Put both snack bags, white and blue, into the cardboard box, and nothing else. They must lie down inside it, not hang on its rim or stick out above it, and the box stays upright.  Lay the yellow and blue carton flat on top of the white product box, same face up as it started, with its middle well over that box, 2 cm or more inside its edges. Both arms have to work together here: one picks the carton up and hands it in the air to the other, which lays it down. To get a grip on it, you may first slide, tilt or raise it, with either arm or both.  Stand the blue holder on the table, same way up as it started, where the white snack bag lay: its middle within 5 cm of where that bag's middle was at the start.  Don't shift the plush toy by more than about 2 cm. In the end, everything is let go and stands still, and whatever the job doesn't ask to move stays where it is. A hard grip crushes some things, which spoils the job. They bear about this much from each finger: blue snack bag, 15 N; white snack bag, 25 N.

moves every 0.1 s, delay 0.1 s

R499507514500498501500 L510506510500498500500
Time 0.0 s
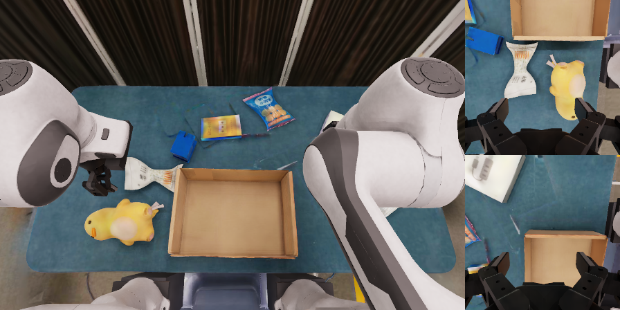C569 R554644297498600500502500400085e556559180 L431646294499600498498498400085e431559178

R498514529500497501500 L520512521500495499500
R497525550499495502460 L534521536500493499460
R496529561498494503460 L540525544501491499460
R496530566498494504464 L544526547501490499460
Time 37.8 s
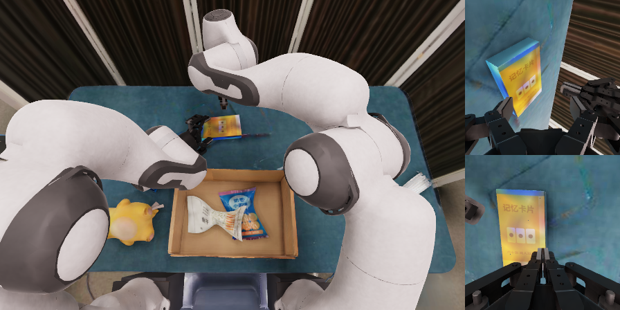C569 R491699372502599484491516598001e545596284 L479699351551549571495420559074e440566257

hold
R499515499 L499499500
R499531498
R498536499 L499498500
R499527501 L499498500
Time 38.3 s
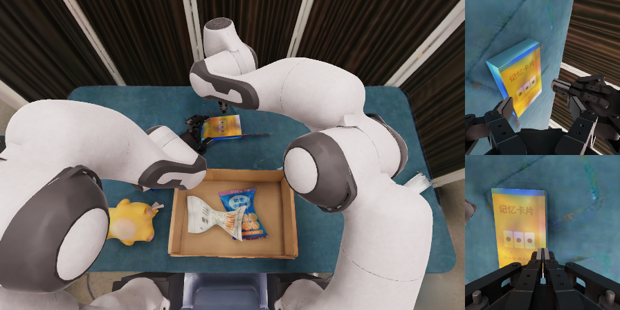C569 R491707371502599484490516598001e545598285 L479699351550549571495420559074e440566257

R499510502 L499498500
R499504502
R500505501
R500506501
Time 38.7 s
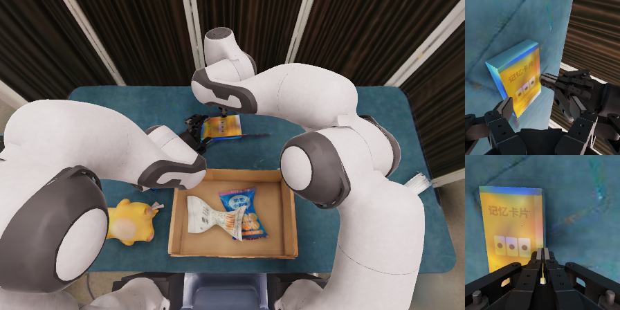C569 R490712371502599484490516598001e545601286 L479698351550549571495420559074e439566257

R500506502
R500507503
R500507504
R500508504
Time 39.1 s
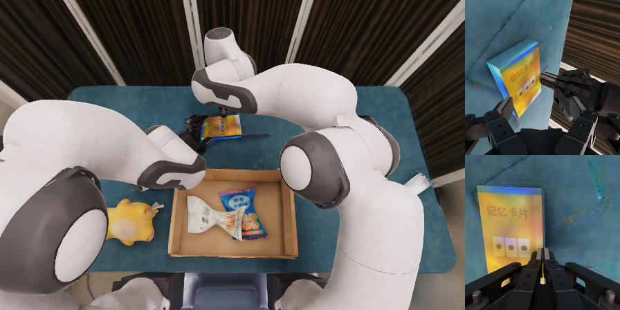C569 R490712372502599484491516598001e545601287 L479698351550549571495420559074e439566257

R500508505
R500508506
R500508506
R500508506
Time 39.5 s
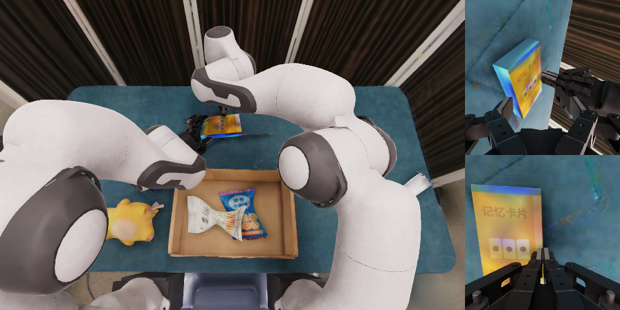C569 R490712373502599484491516598001e544603287 L479698351550549571495420559074e439566257

R500508507
R500508507
R500508506
R500508505
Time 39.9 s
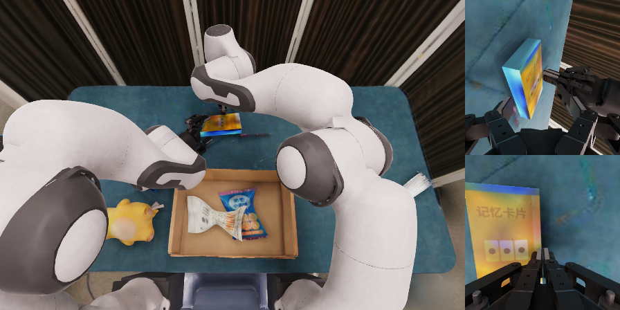C569 R490713375502599484491516598001e544605288 L479698351550549571495420559074e439566257

R500507504
R500507503
R500507502
R500507501
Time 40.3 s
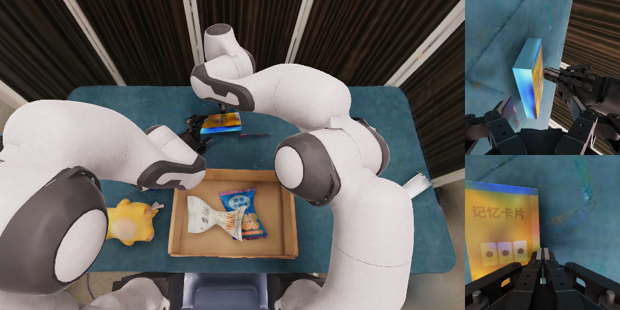C569 R490713376502599485491516598001e543606288 L479698351550549571495420559074e439566257

R500506500
R500506500
R500506500
R500506500
R500506500
R500506500
R500506500
R500506500
R500506500
R500506500
R500506500
R500506500 L500508505500500500492
R500506500 L499516510500500500492
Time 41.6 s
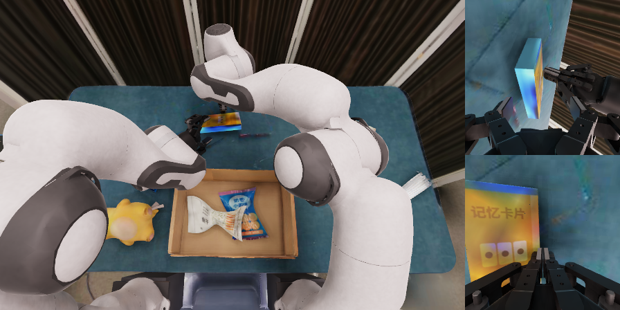C569 R490713376502599485491516598001e543606288 L479698351550549571495420559072e440566257

R500506500 L499519515500500500494
R500506500 L499516516
R500506500 L499509515500500500460
R500506500 L499509514500500500460
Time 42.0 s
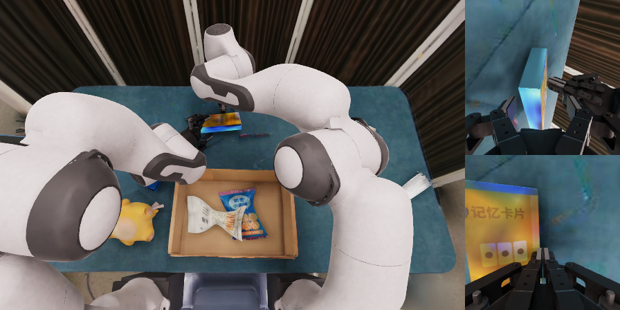C569 R490713376502599485491516598001e543606288 L478704356550549571495420559064e440571263

R500506500 L499507508500500500460
R500506500 L500503503500500500460
R500506499 L501499500500500500460
R500506499 L501499501501500500467
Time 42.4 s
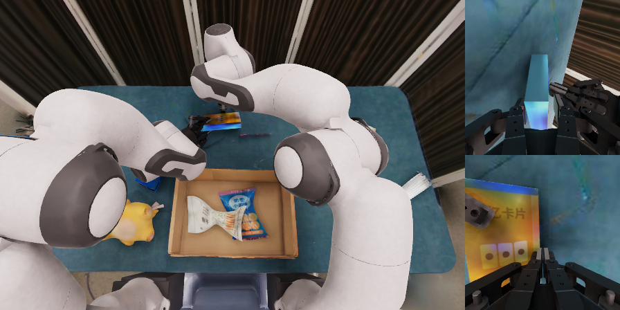C569 R490713376502599485491515598001e543606288 L478707359550550571495420560028e440573266

R500505498 L501499501501500500476
R500503500 L501499502501500500479
R500503500 L501499502501500500479
R500503500 L501499502501500500479
R500503500 L501499502
R500503500 L501499502
R500503500 L501499502
R500503500 L501499502
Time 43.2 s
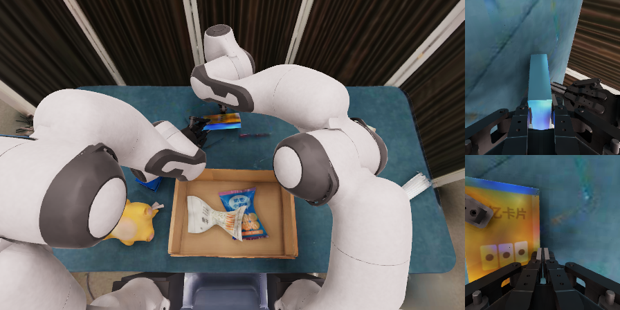C569 R490714376502599485491516598001e543606288 L478707359550550571495420560021e440573266

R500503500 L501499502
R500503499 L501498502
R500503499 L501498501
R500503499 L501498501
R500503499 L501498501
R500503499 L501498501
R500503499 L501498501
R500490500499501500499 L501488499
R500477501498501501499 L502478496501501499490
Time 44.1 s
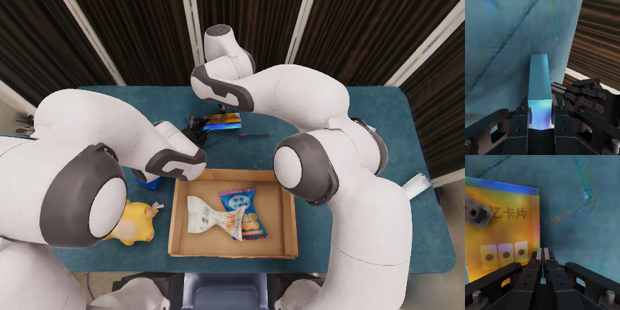C569 R490714376502599484491516598001e543606288 L478707359550549571495420559021e440572265

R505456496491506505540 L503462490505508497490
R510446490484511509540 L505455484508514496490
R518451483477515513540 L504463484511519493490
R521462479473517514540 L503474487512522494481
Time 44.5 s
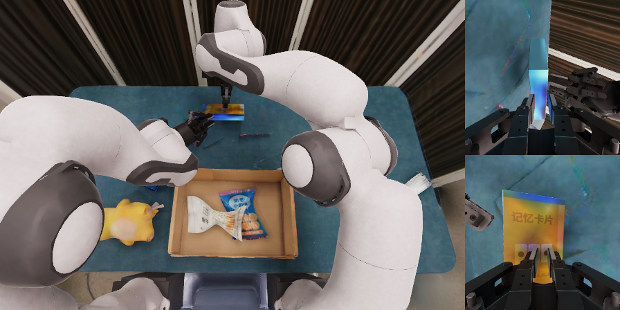C569 R494696373491594468501532595019e547604288 L481690356562539568500414550014e437566257

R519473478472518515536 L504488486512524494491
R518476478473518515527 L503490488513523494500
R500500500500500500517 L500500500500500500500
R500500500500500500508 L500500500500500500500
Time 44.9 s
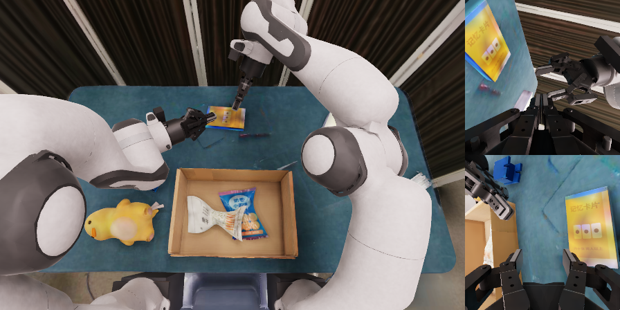C569 R503687365465574443512564576056e557611291 L482681353582522553504406533002e432566258

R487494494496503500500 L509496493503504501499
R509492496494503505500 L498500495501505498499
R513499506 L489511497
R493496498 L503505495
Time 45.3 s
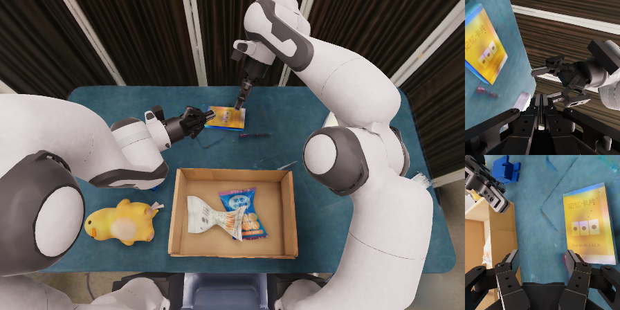C569 R504687364463573442513566574060e557612291 L483680353583520552504405530002e432566257

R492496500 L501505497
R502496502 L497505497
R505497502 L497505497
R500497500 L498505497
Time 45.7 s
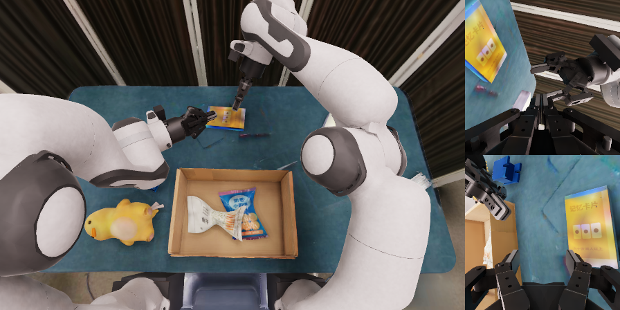C569 R502687364464573442513565575060e556612291 L484680353583521552505405530002e432566257

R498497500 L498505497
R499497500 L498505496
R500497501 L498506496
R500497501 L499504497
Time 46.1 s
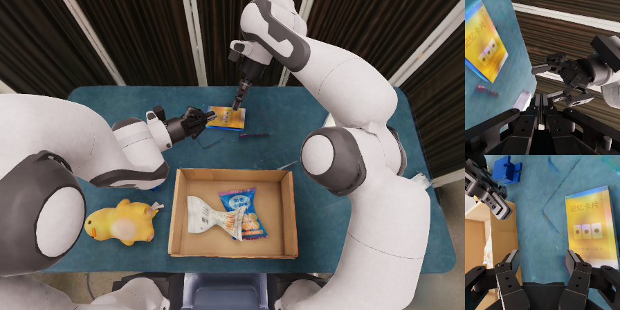C569 R502687364464573442513565575060e556612291 L484680353583521552505405531002e432566257

R500497501 L499503498
R500497501 L499503498
R498502512510497494460 L499514503495492504540
R495508523520493488460 L500524509491485507540
R489516530527489482460 L506536514489480510540
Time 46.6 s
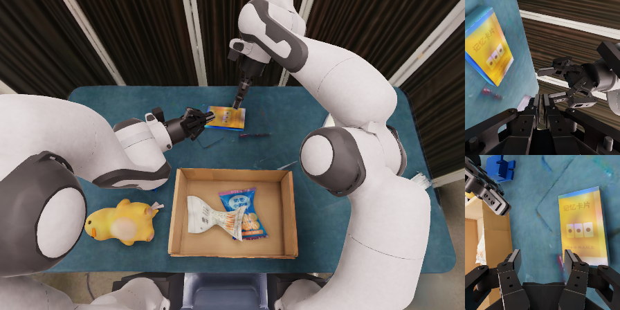C569 R502688368470580449514557581051e555610290 L482684354578527557505407536009e433566258

R489522533529489481460 L506542517488478511540
R494525530524491486464 L501541516490481510536
R498521521517494490474 L502532512494487507527
R503509511508498495484 L498515506497493503517
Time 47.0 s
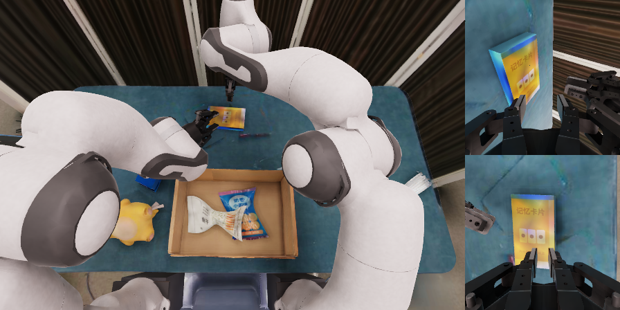C569 R497698382497598483509518598006e546602287 L485700360553547570505415552051e441570263

R501500504503500498494 L497505501499498501508
R501496499 L498499499
R501497499
L500502499
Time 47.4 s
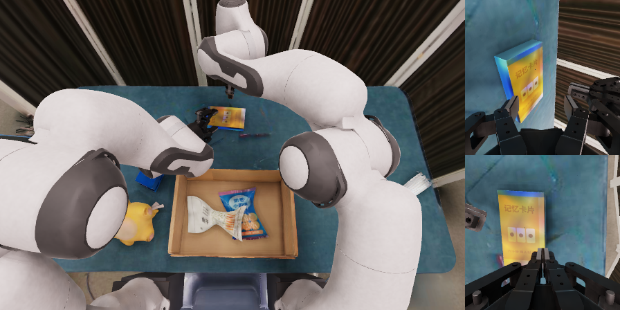C569 R497698383499599485509515598001e545602287 L484701361552548571505415553059e442572264

L500501499
hold
hold
hold
hold
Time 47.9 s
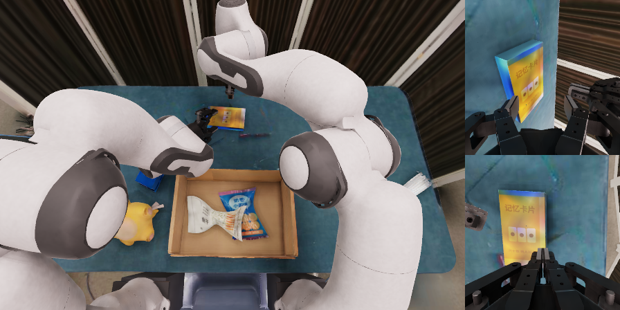C569 R497698383499599485509515598001e545602287 L484701361552548571505415553059e442572264

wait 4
R500511500 L500500501
R500521499 L500498502501501500500
R500530500499500501499 L500497503
R500530500 L499497503
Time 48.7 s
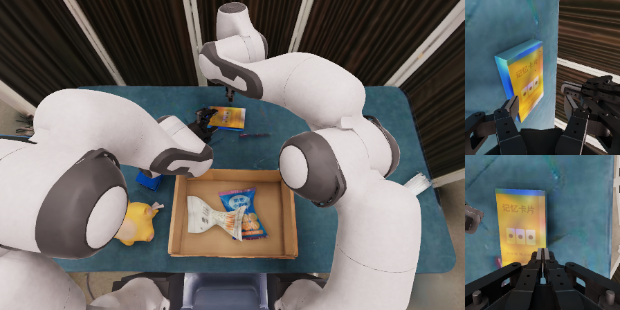C569 R497705382498599484509516598001e545604288 L484701361552547571505415552059e441572264

R500520501 L499498502501500500500
R499513501 L500498502
R499507501
R499507501
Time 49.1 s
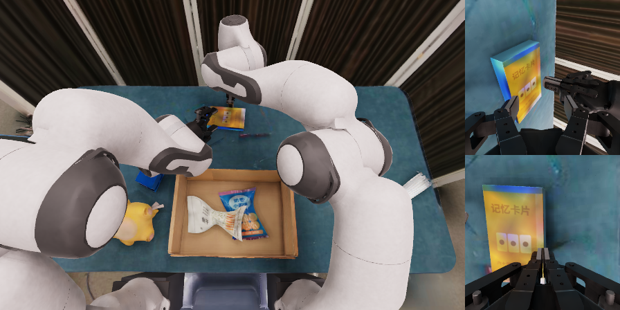C569 R497712382498599484509516598001e545607289 L484701362553547571505415552059e441572264

R500507502
R499506502
R500505502
R500506502
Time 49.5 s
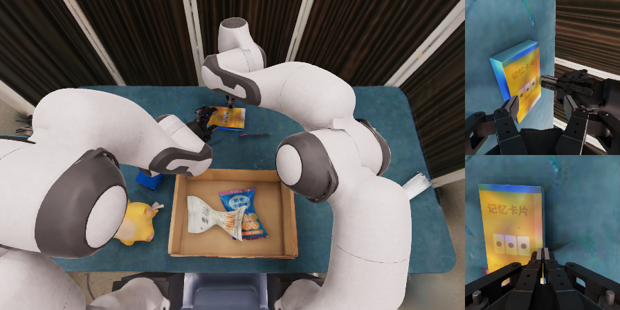C569 R497713382498599484509516598001e545608289 L484701362553547571505415552059e441572264

R500507503
R500507505
R500507505
R500507505
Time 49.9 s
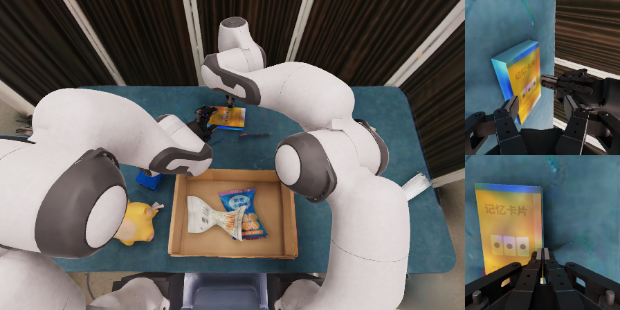C569 R497713382498599484509516598001e545609289 L484700362552546571505415552059e441572264

R500507505
R500507506
R500506507
R501507506
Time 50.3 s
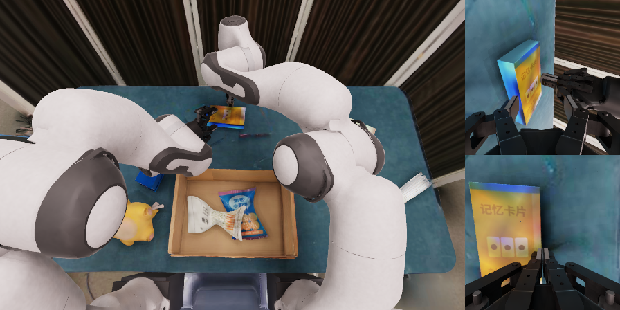C569 R497713384498599484509516598001e544611290 L484700362552546571505415552059e441572264

R501507505
R501507505
R501507504
R501506503
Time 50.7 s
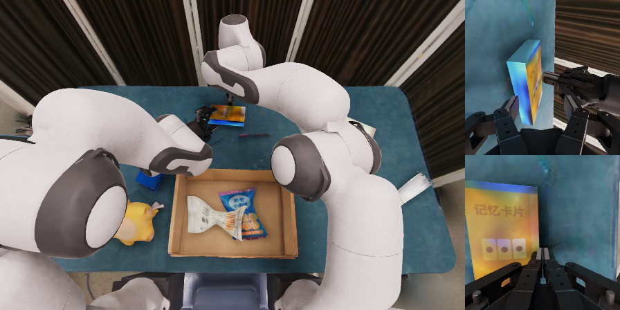C569 R497714385498599484509516598001e543613290 L484700362552547571506415552059e441572264

R501506502
R501506502
R501506501
R501506501
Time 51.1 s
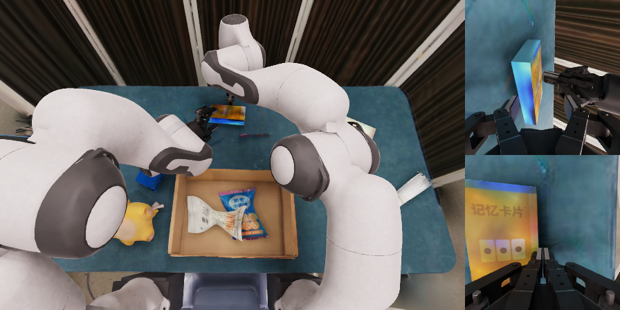C569 R497714386498599484509516598001e543613290 L484700362552547571506415552059e441572264

R500505501
R500505501
R501505501
R501505501
R500505501
R500505501
R501505501
R501505501
R500505501
R500505501 L500508505
R501505501 L501516510
R501505500 L502519516
R500505500 L502514517501499500500
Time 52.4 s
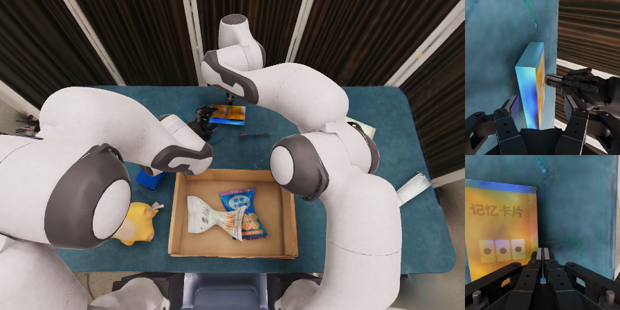C569 R497714386498599484509516598001e543614291 L484704364552547571505415552059e442574267

R500505500 L501508516501499500460
R501505500 L502508514500500500460
R501505500 L501507508499500500460
R500505500 L501503503499500500460
